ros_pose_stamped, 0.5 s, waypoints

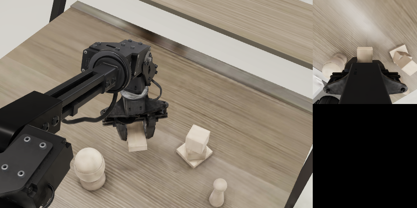R 279 58 84, -3 0 -100, 69 -72 -2, 28. Camera -3 -168 601, 52 34 -78, 55 -83 0
pose: {position: {x: 0.2787, y: 0.0584, z: 0.0835}, orientation: {x: -0.928, y: -0.372, z: 0.014, w: 0.005}}
gripper: {position: 0.0280}

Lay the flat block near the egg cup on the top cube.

pose: {position: {x: 0.3117, y: 0.0077, z: 0.1128}, orientation: {x: -0.796, y: -0.605, z: 0.012, w: 0.004}}
gripper: {position: 0.0000}
